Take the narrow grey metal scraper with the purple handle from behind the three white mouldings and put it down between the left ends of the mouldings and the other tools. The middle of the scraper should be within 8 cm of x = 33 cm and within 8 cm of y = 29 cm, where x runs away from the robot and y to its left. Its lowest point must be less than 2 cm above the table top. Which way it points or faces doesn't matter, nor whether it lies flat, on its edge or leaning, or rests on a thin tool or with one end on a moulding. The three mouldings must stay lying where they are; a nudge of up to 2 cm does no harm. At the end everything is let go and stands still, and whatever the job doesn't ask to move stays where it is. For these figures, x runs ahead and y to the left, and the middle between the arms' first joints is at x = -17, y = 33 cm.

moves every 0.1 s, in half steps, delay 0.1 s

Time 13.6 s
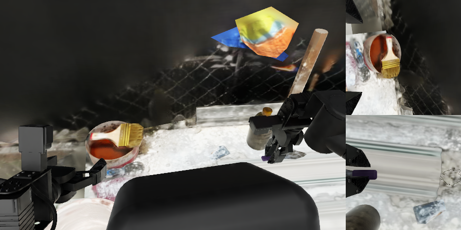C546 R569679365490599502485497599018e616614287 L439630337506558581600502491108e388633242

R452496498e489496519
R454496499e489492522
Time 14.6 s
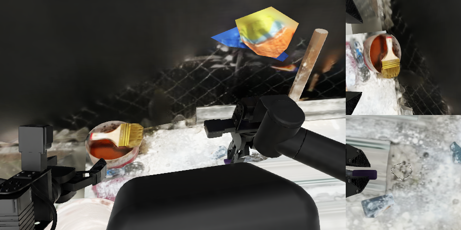C546 R539680364489599501484497599018e602618301 L439630337506558581600502491108e388633242

R443500511
R424502507
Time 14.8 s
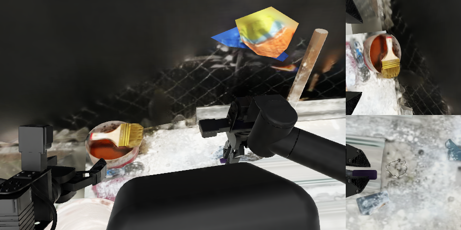C546 R535680365489599502484497599018e599618303 L439630337506558581600502491108e388633242

R456500506e476484527
R458500507e476480527
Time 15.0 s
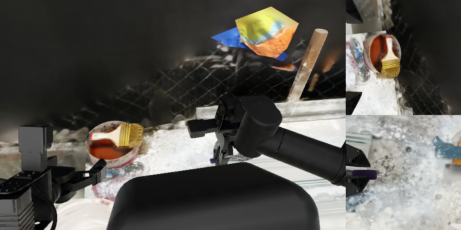C546 R528681365489599501484497599018e594619306 L439630337506558581600502491108e388633242

R448498514
R427502512
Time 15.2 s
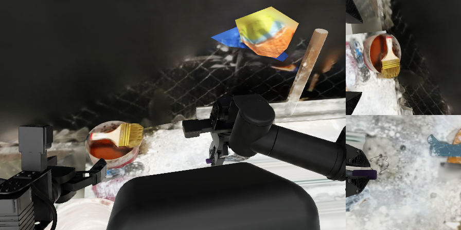C546 R524681366489599502484497599018e591617309 L439630337506558581600502491108e388633242

R455502507
R457502508
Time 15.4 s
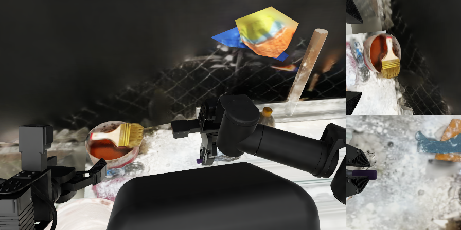C546 R517681367489599501483497599018e586618312 L439630337506558581600502491108e388633242

R445506512e452490525
R427508512e441488527
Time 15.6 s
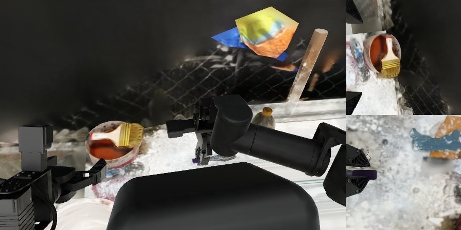C546 R512682367489599501484497599018e582618313 L439630337506558581600502491108e388633242

R460500511
R460508508
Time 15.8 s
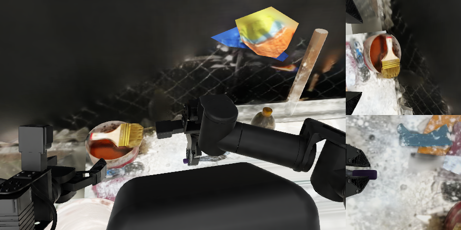C546 R506683368489599502483496599018e576617316 L439630337506558581600502491108e388633242

R446516510
R436518506
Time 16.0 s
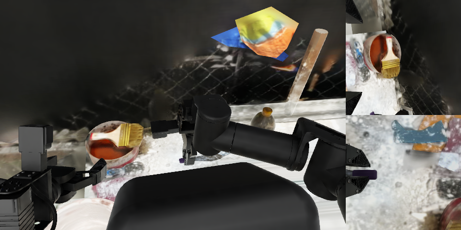C546 R501684369489599502484496599018e572617317 L439630337506558581600502491108e388633242

R458510507
R475518507
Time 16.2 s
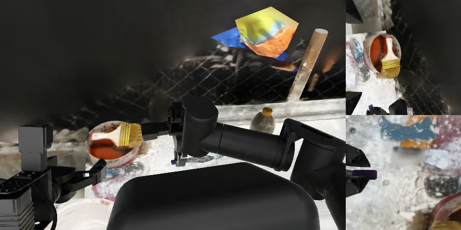C546 R496686369489599502484497599018e566618317 L439630337506558581600502491108e388633242

R481524506
R483526500
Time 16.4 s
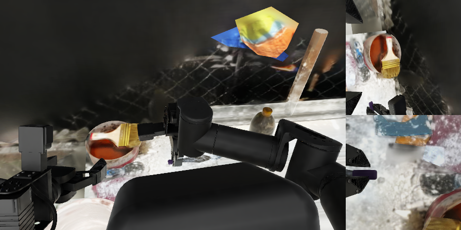C546 R493688370489599502484496599018e563618317 L439630337506558581600502491108e388633242

R486522499
R488518499
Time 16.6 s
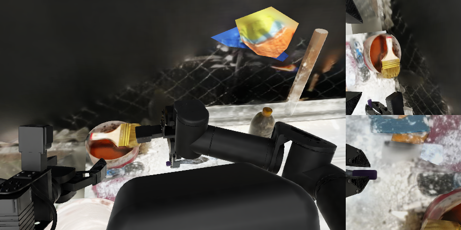C546 R491690371489599502484496599018e561619317 L439630337506558581600502491108e388633242

R491516499
R491514499
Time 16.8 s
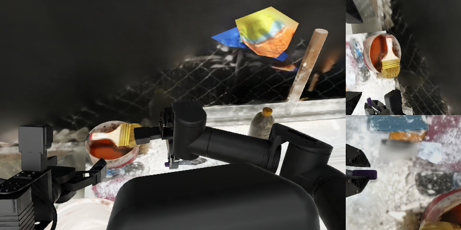C546 R490692371489599502484496599018e560620317 L439630337506558581600502491108e388633242

R493514500e493496503
R491514499e493494503
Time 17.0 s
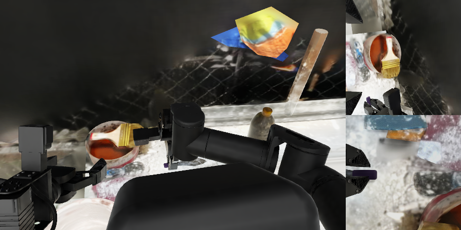C546 R489693370489599502484496599018e559620317 L439630337506558581600502491108e388633242

R494508505
R495502504
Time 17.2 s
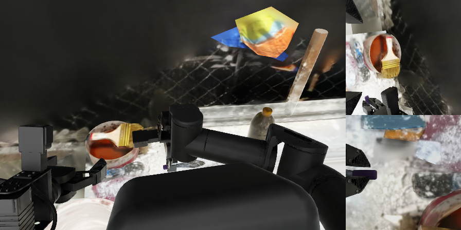C546 R489695370489599502484496599018e558620317 L439630337506558581600502491108e388633242

hold
hold
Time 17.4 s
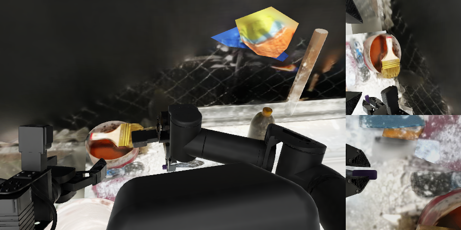C546 R488695370489599502484496599018e558620317 L439630337506558581600502491108e388633242

hold
R502500501500500500533
R502500501500500500533
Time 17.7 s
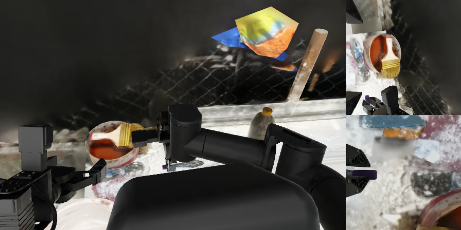C546 R488695370489599502484496599019e558620317 L439630337506558581600502491108e388633242

R500500500500500500528
R502500501500500500512
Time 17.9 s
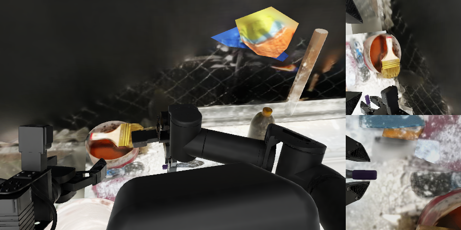C546 R488695370489599502484496599041e558620317 L439630337506558581600502491108e388633242

hold
hold
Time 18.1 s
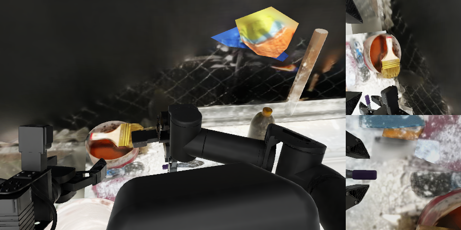C546 R488695370489599502483496599048e558620317 L439630337506558581600502491108e388633242

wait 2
R506468499
R510436497
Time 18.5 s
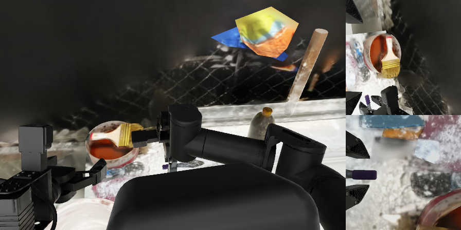C546 R488694370489599501484497599048e558619317 L439630337506558581600502491108e388633242

R514420498
R519424494
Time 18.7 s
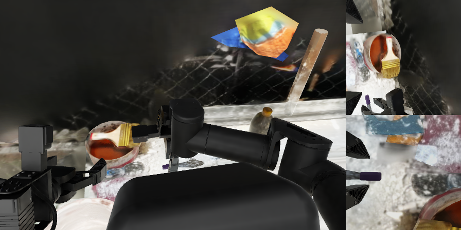C546 R490687369489599501484497599048e560617318 L439630337506558581600502491108e388633242

R526428492
R528428488
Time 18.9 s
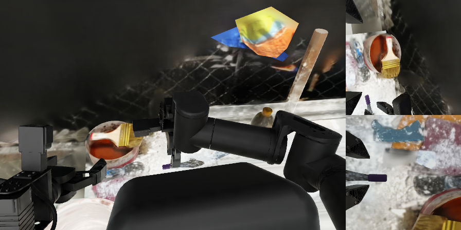C546 R492680368489599501484497599048e564613320 L439630337506558581600502491108e388633242

R518456496
R506484502
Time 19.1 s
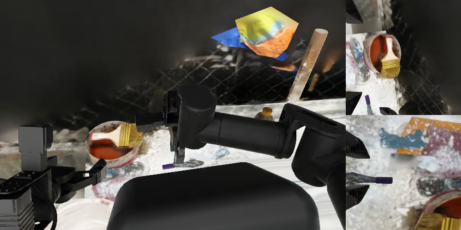C546 R494673367489599501484497599048e567610321 L439630337506558581600502491108e388633242

hold
hold
